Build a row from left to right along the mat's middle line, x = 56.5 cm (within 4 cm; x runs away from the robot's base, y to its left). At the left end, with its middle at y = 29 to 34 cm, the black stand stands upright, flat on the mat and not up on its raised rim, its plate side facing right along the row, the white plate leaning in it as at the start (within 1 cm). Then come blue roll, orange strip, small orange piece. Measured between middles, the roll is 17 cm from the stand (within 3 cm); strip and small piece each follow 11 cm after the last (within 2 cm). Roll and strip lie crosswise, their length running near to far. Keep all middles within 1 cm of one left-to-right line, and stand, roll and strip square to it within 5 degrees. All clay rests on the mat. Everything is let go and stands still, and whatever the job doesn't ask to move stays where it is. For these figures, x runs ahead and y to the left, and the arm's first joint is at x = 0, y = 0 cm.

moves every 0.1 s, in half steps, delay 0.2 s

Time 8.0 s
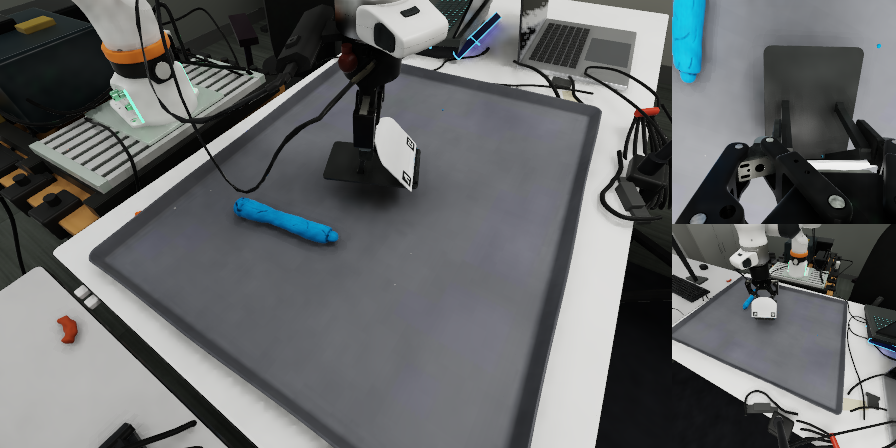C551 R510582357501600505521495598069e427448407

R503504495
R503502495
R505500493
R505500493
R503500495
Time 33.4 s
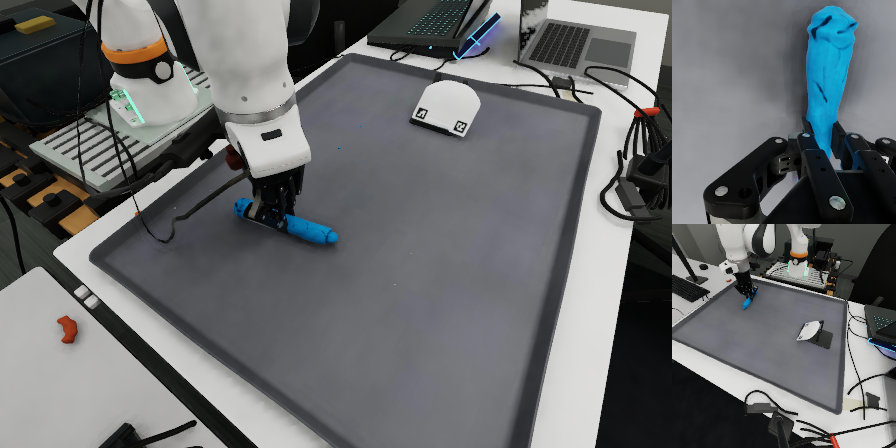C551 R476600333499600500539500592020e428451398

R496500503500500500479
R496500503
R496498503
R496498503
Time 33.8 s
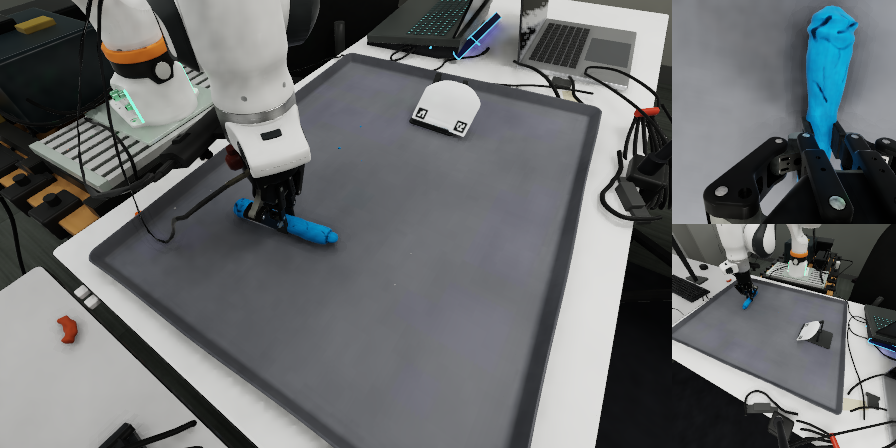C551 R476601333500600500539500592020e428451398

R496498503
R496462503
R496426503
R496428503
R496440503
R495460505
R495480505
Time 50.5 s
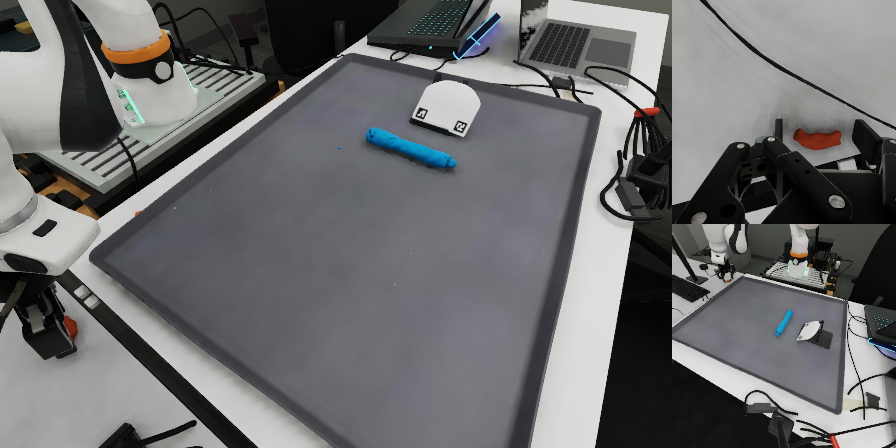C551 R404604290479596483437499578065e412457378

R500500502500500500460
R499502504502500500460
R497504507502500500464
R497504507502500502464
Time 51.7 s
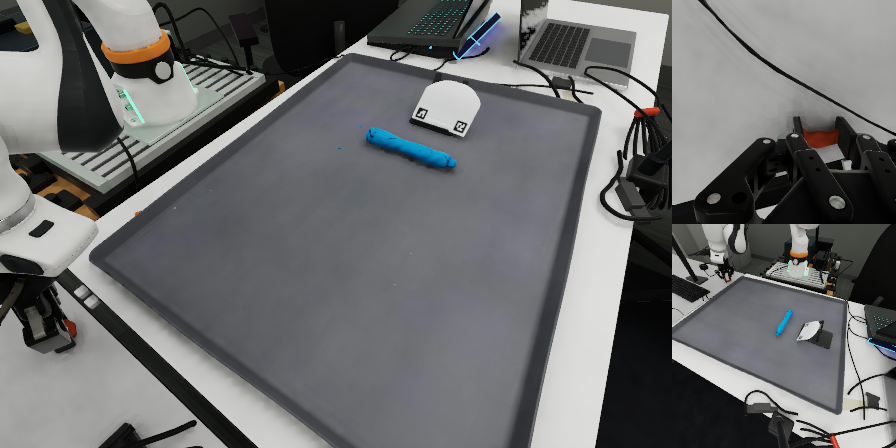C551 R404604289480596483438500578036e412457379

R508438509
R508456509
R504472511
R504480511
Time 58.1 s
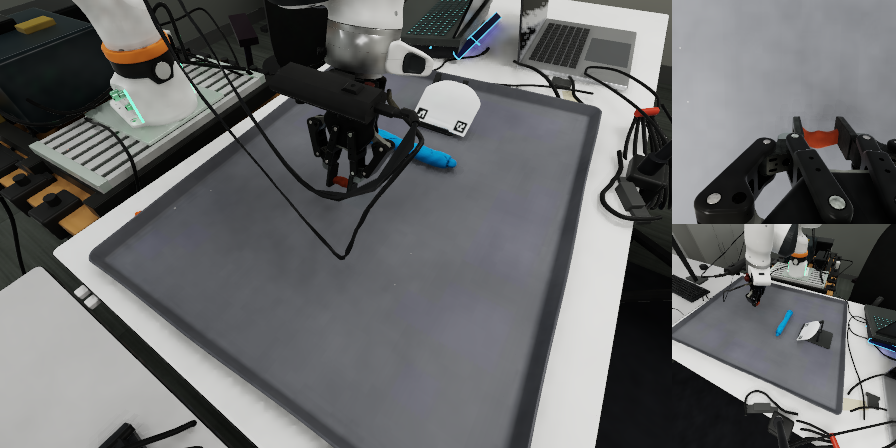C551 R500591343485596477419501559036e432451404

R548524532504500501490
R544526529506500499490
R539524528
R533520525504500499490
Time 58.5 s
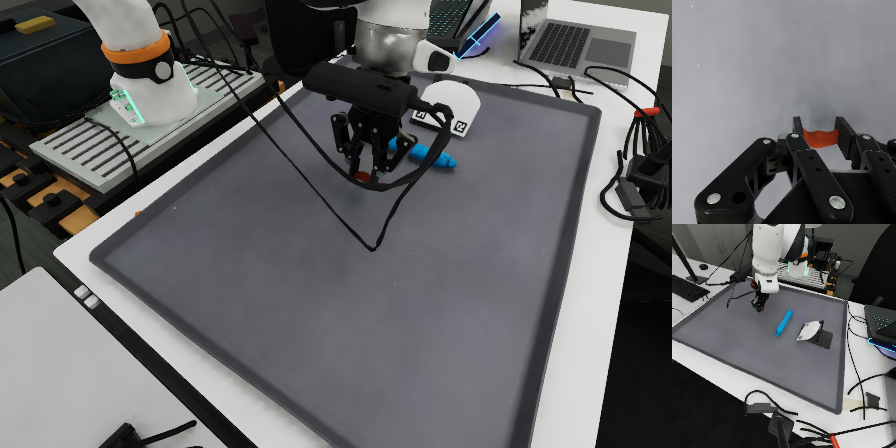C551 R508593348485596476418501557036e437454404

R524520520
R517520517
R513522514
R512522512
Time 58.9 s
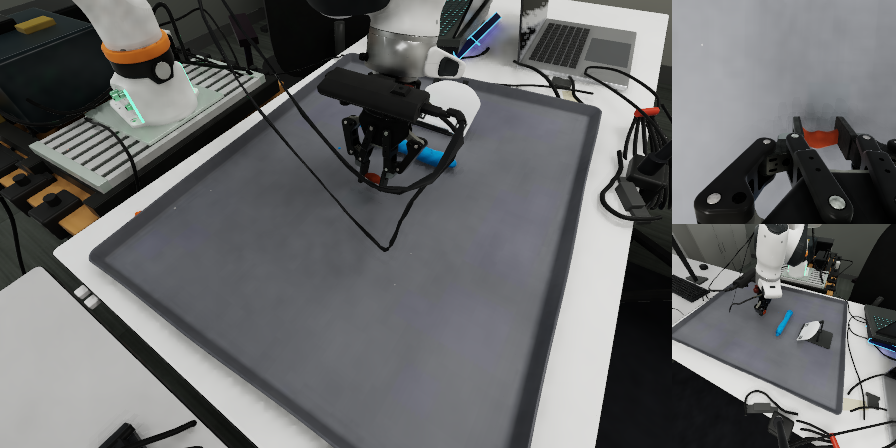C551 R512596350485596477417501556036e440456404

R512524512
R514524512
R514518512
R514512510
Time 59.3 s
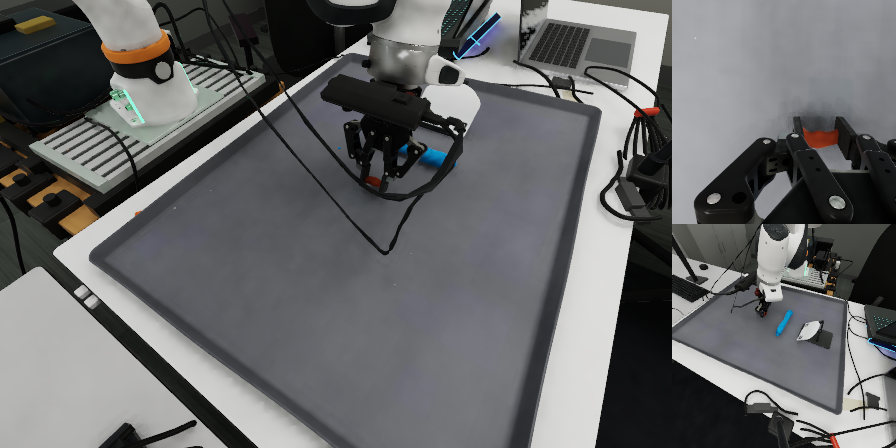C551 R512599351484596477418500557036e441457403

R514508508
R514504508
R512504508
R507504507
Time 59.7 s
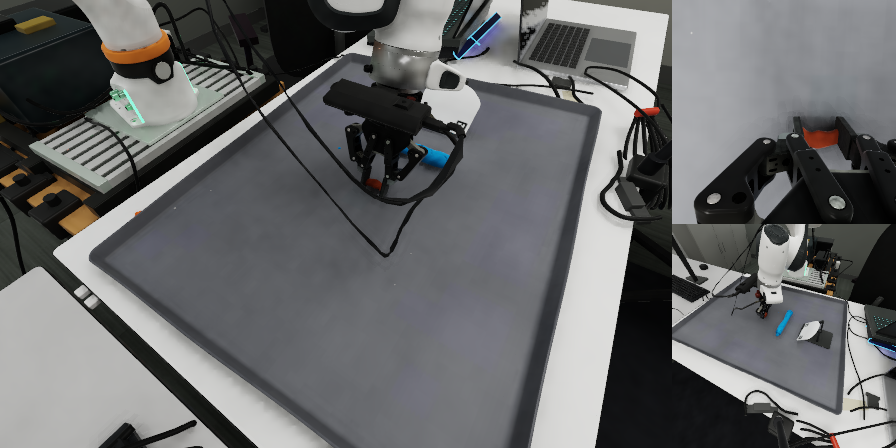C551 R513601351484596477418499557036e442458403

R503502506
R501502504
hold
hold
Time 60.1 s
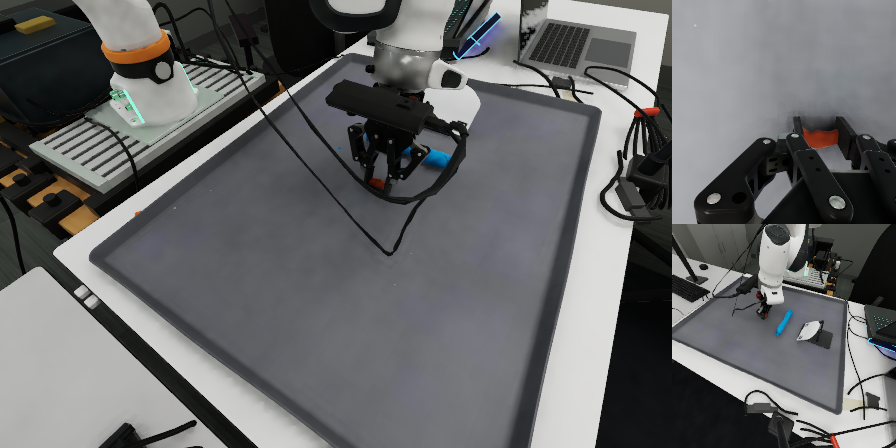C551 R514601352485596477417500557036e443459403

R498500502502500500525
R498500502502500500525
R498500502502500502525
R498500500502498502517
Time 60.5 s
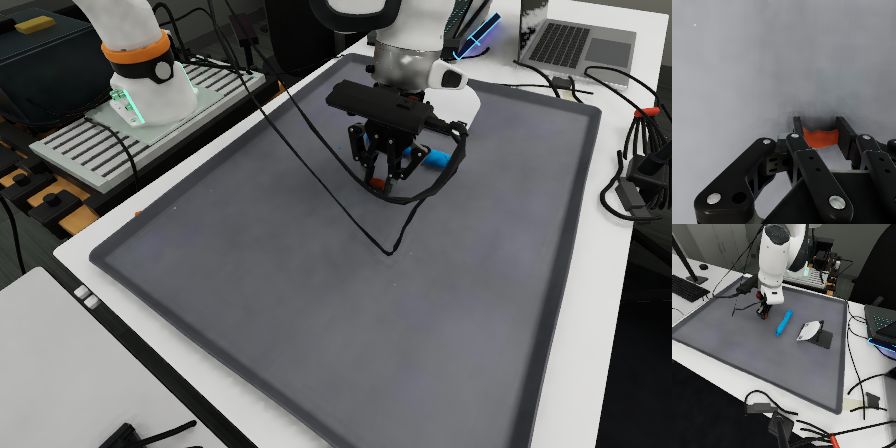C551 R514601352485596478418501557039e443459403

R498500498502498502509
hold
R497500496
R497498496
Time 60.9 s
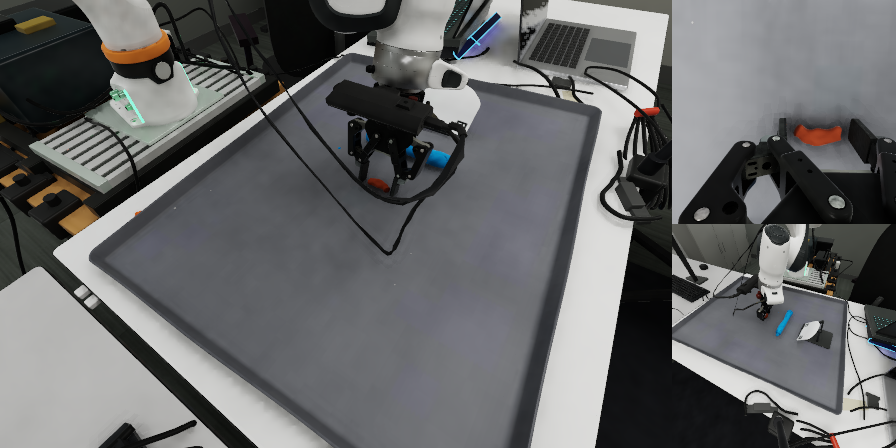C551 R514601352485597478418500557060e443459403

hold
hold
hold
hold
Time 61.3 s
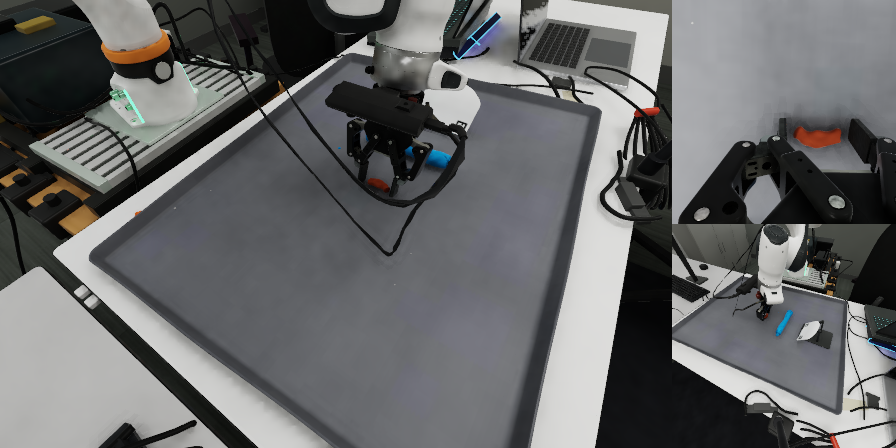C551 R514601352485597479418500557060e443459402

R489464504500506500500
R479432506500512500500
R452422502502522498500
R425422499504532497500
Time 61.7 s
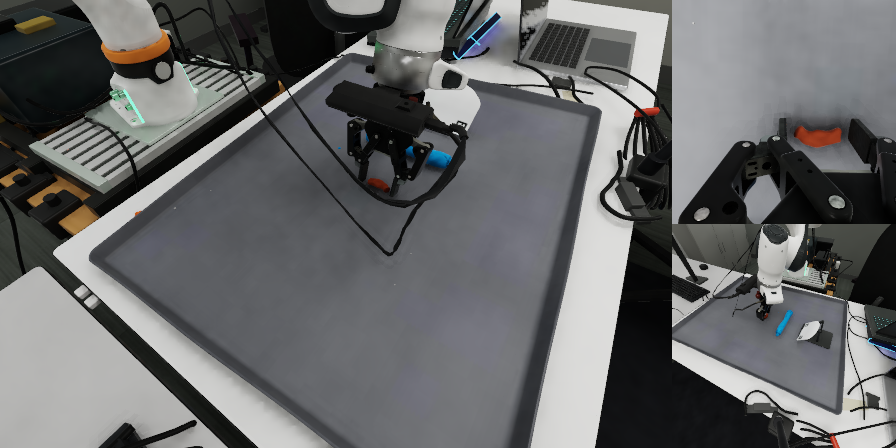C551 R514600352485597479418499557060e442458402

R417440502504532497500
R401458503501536496500
R393470504501542496500
R404478506501538496500
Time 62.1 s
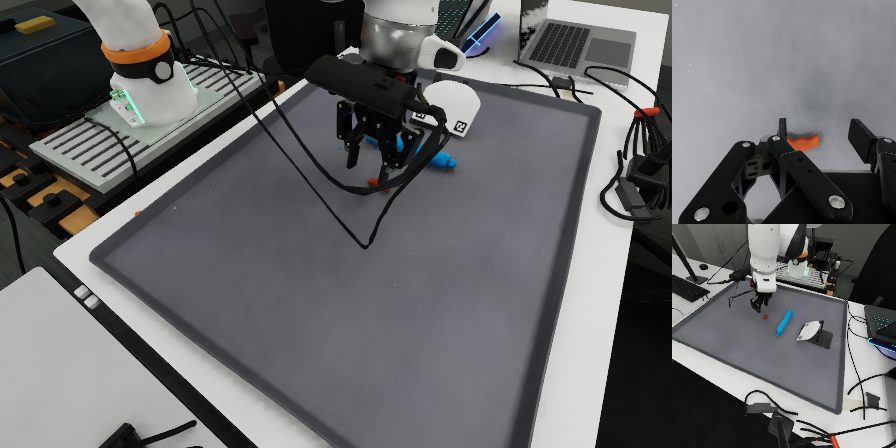C551 R507591350484597484426499567060e435453404

R401480505501540494500
R399480503501542492500
R411484503499538492500
R409484501498540490500
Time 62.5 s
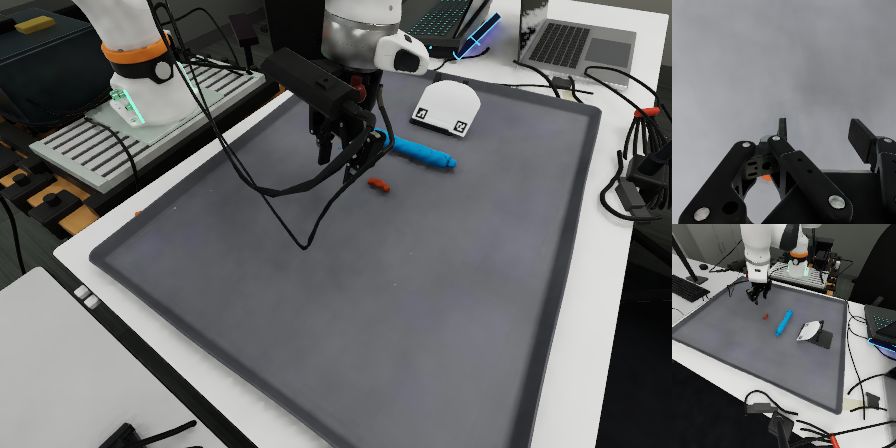C551 R494589349482598489439497579060e428449405

R407486500496544490500
R419488500496540490500
R415488498496540489500
R411490499496542489500
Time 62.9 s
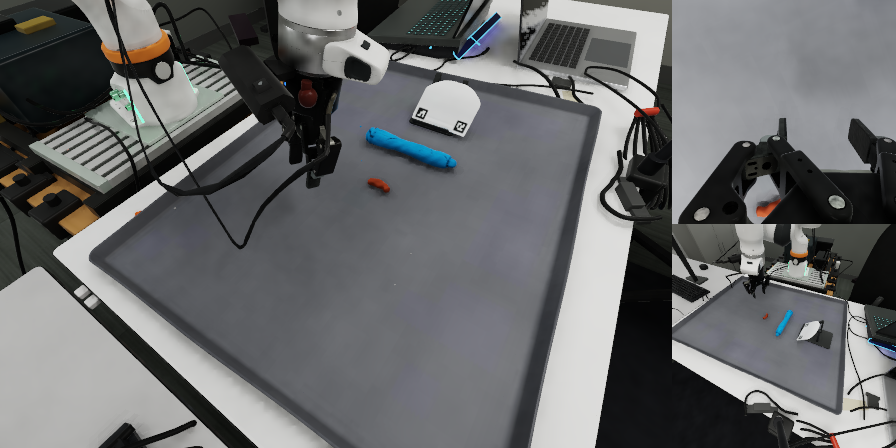C551 R480588348481598495456496590060e421445407

R419490502496538489500
R415490500496540489500
R411488501496544489500
R421488501494540489500
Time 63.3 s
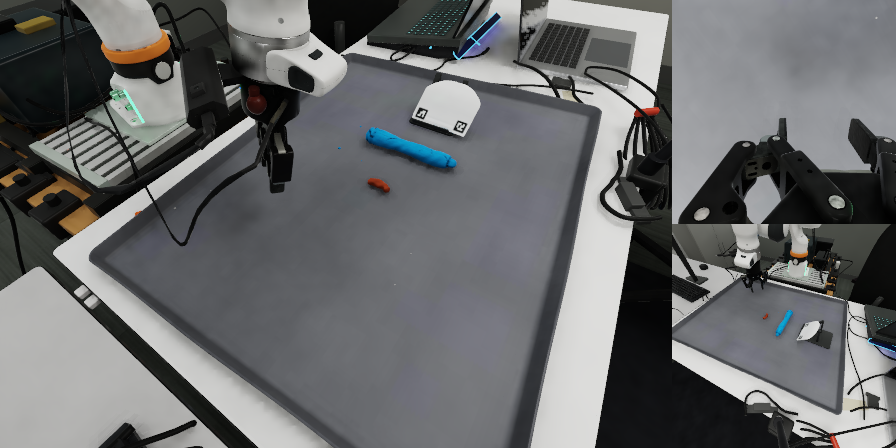C551 R469588346483599498470497595060e416443408

R417488500494542489500
R415488500494544487500
R425490501494538489500
R419490500494540489500
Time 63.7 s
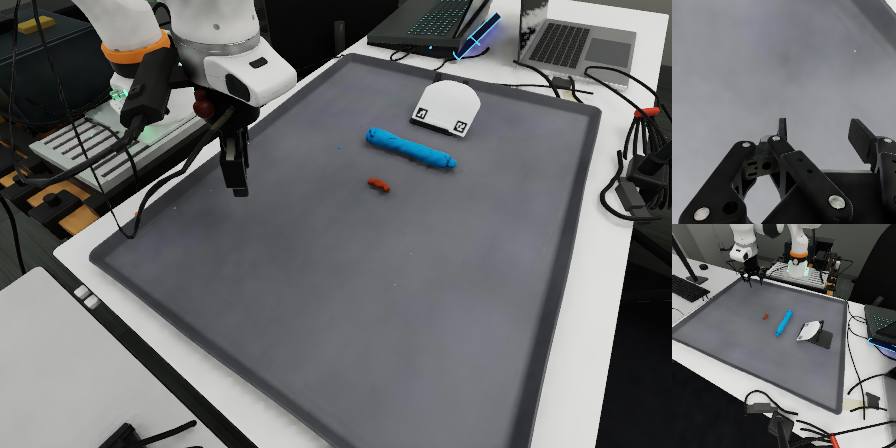C551 R457588344486599501488497599060e410442410

R415490500494544489500
R425490503494540489500
R421490501492540489485
R419490502492544489485
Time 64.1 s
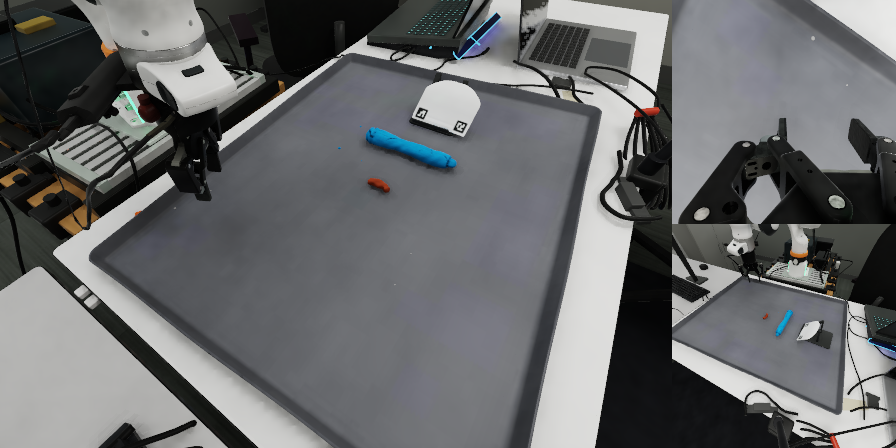C551 R445587343489599503507497600060e404440411

R429490502492538489489
R425490501492540489500
R425490501492542489500
R431492502492540489500
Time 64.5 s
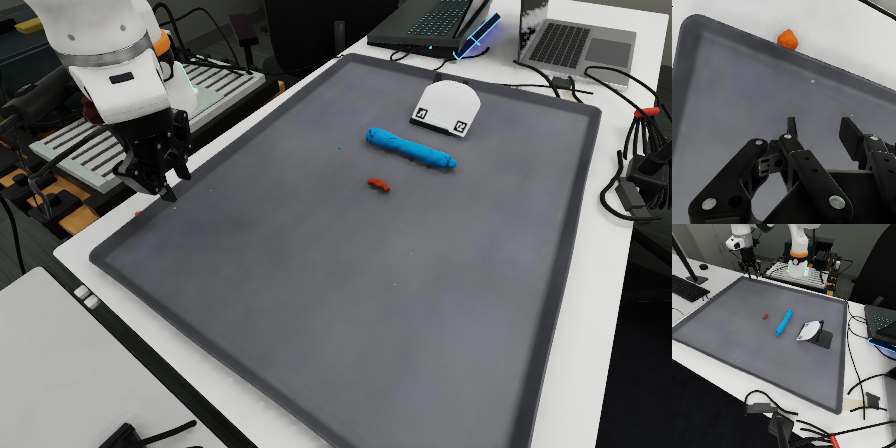C551 R433587341492600504524498597046e399439414

R440492502490534491500
R450492504490528491500
R460492505493522493500
R466492506493518495500
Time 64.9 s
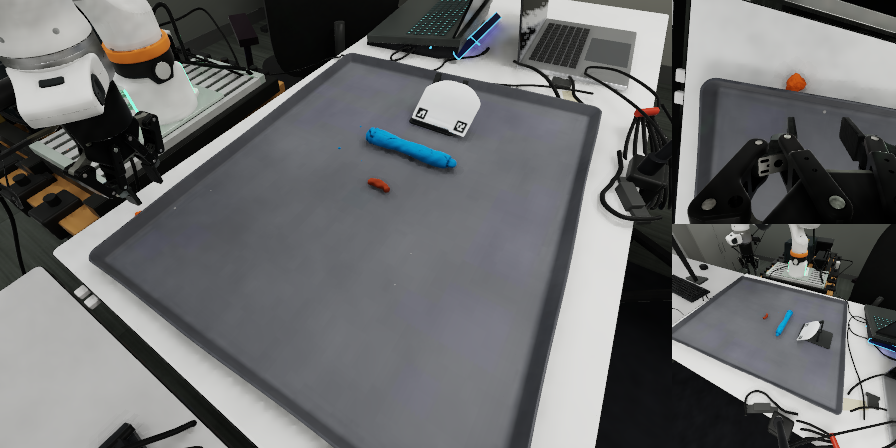C551 R422587340496600504540498592046e395439416

R472492505493516495500
R478494504493514495500
R481494505493512495500
R481494505493512495500
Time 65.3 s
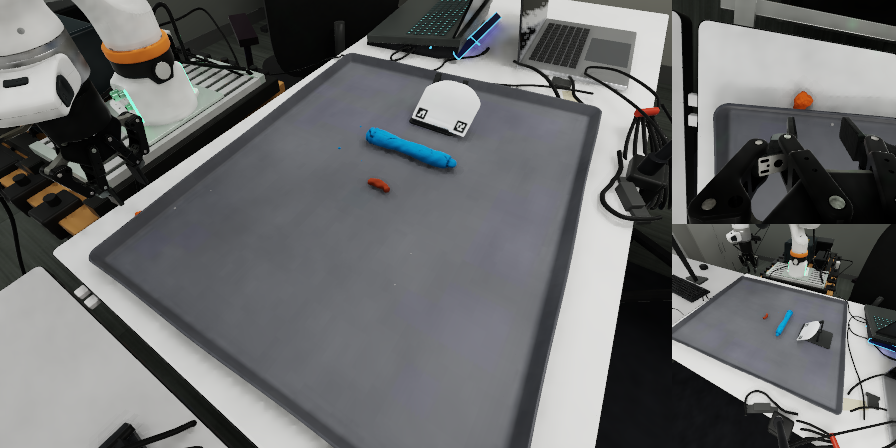C551 R416586339497600503546498589046e393439417

R481494505493512497500
R483494505493510497500
R489496504493508497500
R495496505493506497500
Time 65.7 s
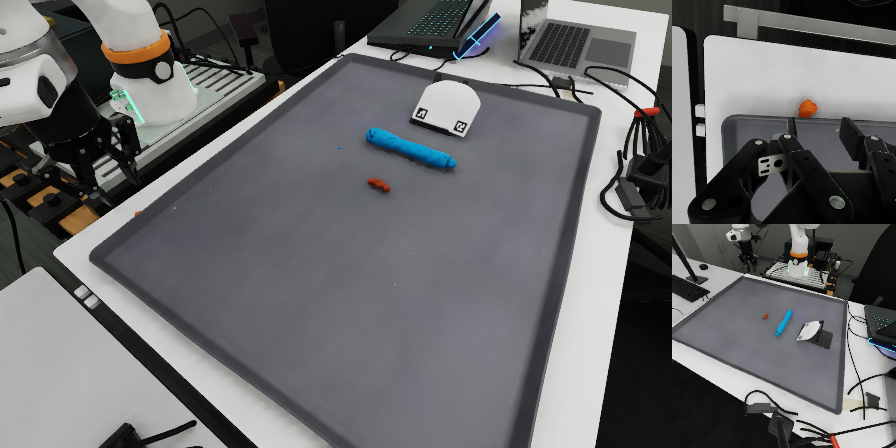C551 R413586339498600503549498587046e392438418

R497496507493506497500
R499496506493504497500
R499496506493504497500
R499496506493504497500
R499496506494504499500
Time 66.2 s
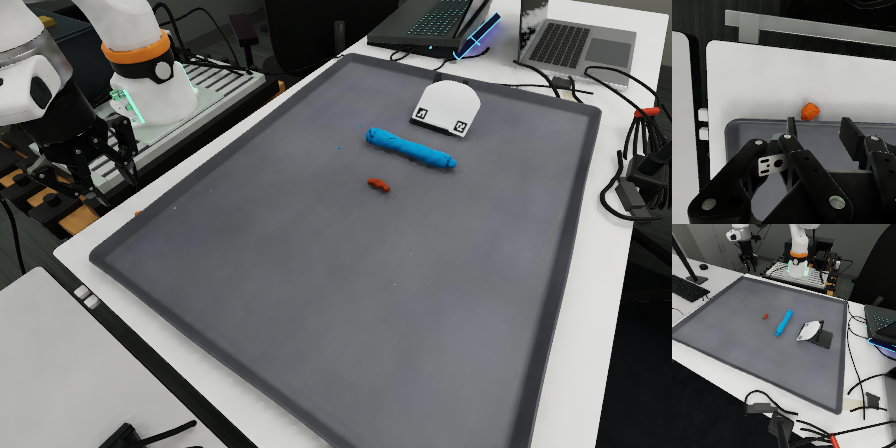C551 R412586339499600503550498587046e391438418

R501496506
R501496504
hold
hold
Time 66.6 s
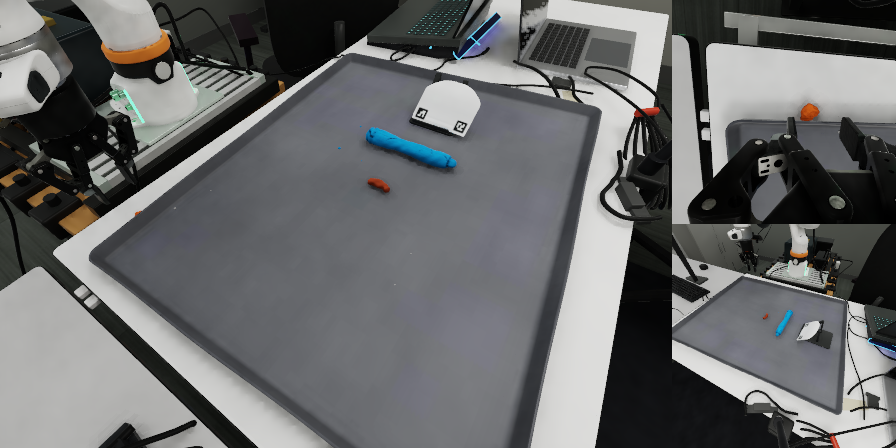C551 R412586340499600501552500586046e390438420

hold
hold
hold
hold
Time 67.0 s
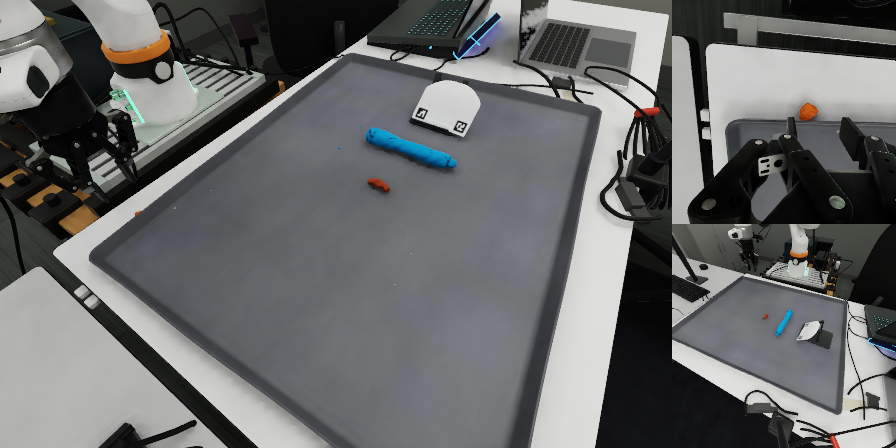C551 R412586340499600500552500586046e389438421

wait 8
R501500496
R501500496
hold
hold
hold
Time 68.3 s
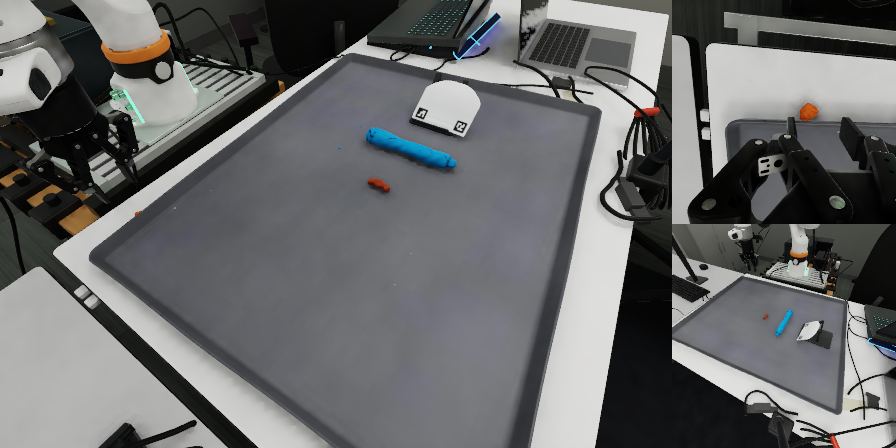C551 R412586340499600500552500586046e390438420

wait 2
R500520502
R500540502
R500558502
R501570506
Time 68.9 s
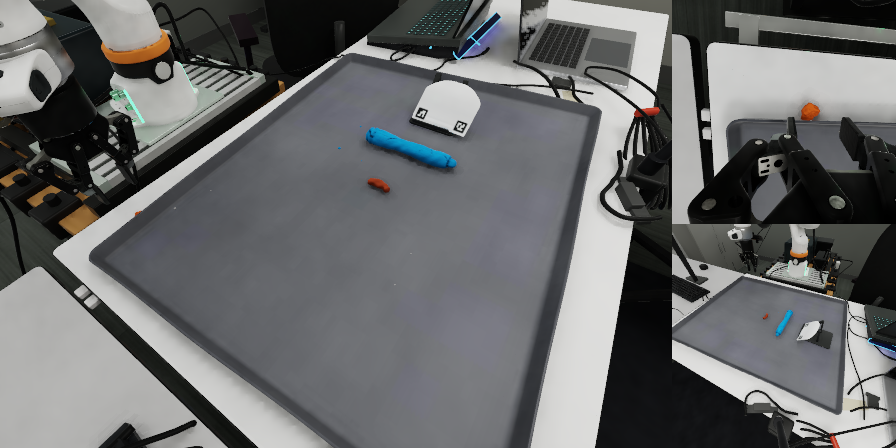C551 R412587339499600499552501586046e391439418

R501570508
R499566506
R499556504
R498546500
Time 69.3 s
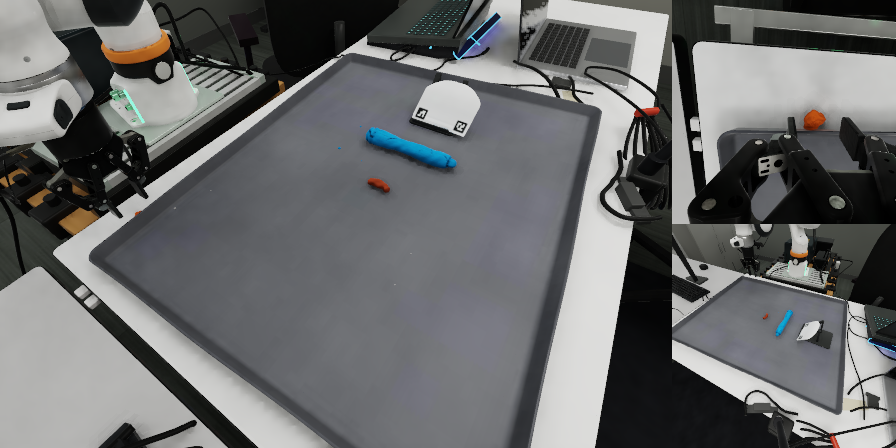C551 R413596339499600500553501585046e397440410

R498530498
R500516498
R502506498
R504502499
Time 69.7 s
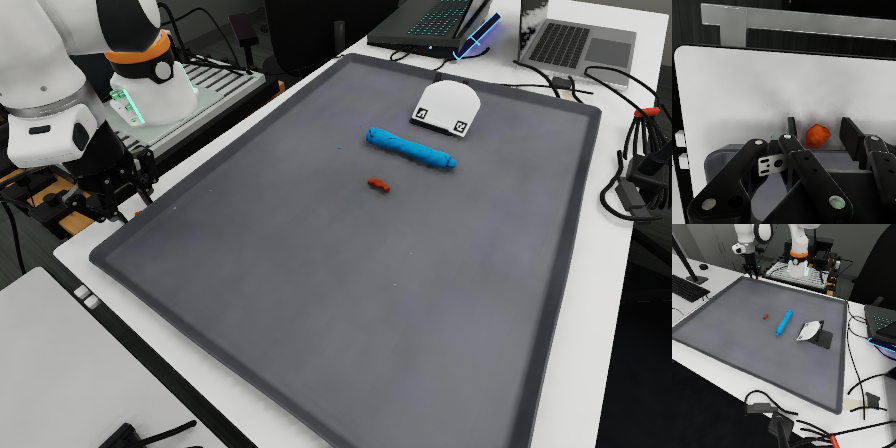C551 R412602340498600500553501585046e402442404

R504500499
R504500501
R502500502499496496460
R500500500500498498460
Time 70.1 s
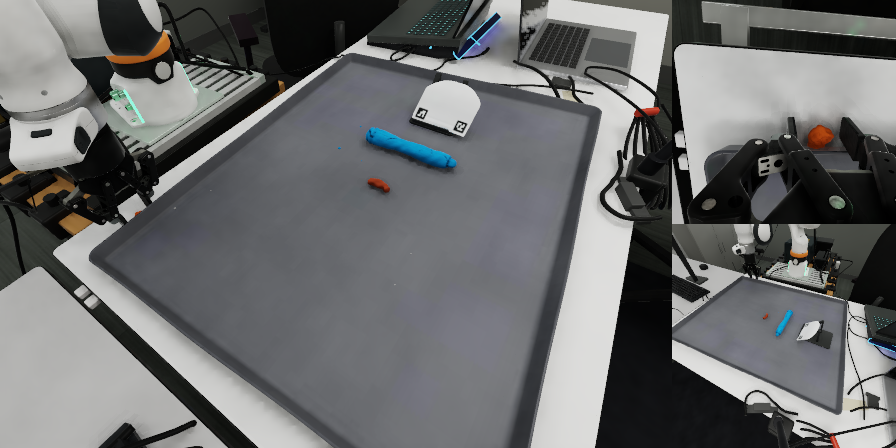C551 R413602339498600500553501585046e403442403

R498500500500500498460
R494502503500500500467
R494502503502500500476
R495504505502500500484
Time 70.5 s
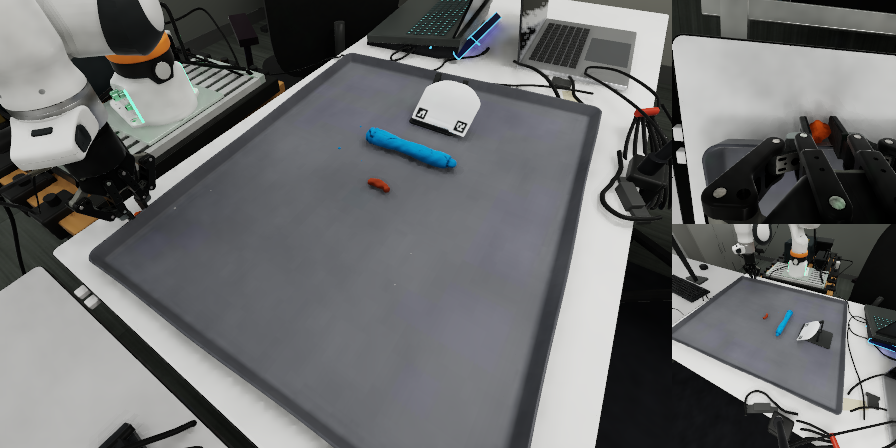C551 R413602339500600500552501586020e403442403

R495504505502500502484
R495504505502500502484
R495504505
R495504505
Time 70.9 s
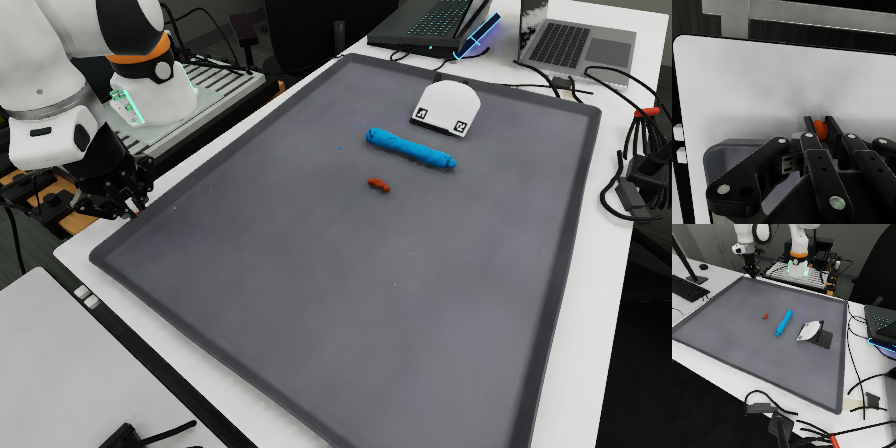C551 R413602339500600500552500586016e403442403

R495504505
R495504505
R486502511
R478500514
R474498517
R469496522
R473480521
R477464520
R491438516
R502416514
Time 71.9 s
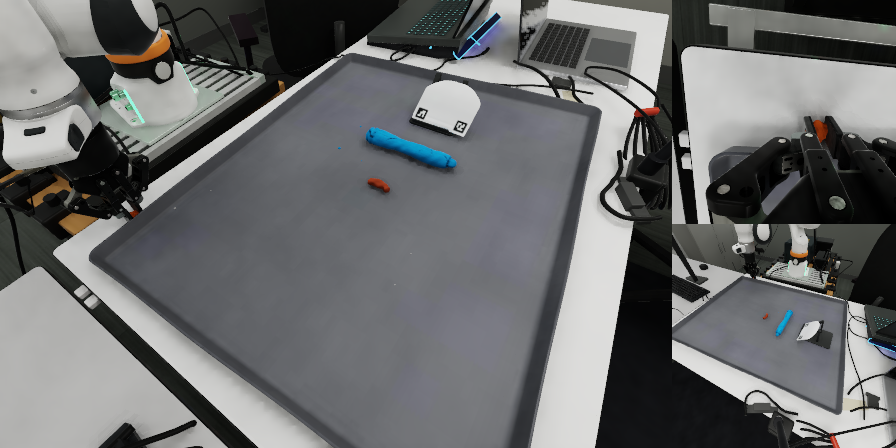C551 R410601339499600500550501586016e401442404

R508426513501506496490
R504444513499506496490
R501466516502506498490
R495482519502506502490
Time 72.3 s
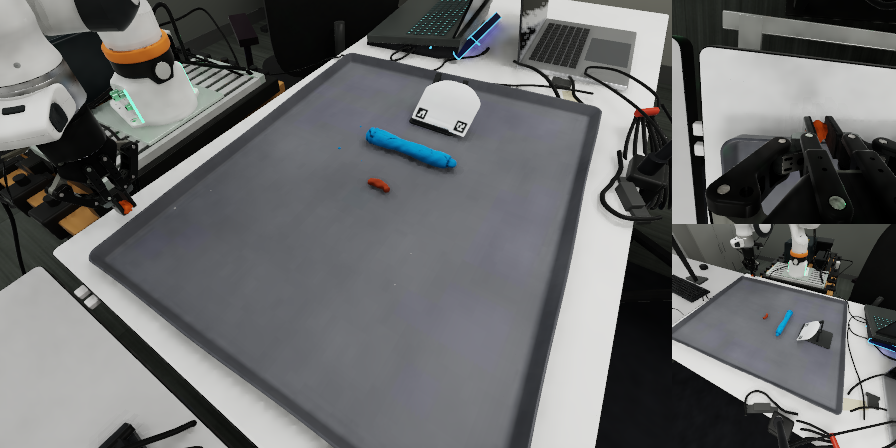C551 R410594339499600499550501587016e396440411

R495488519504506501490
R495490517504504501490
R496490513
R497490507
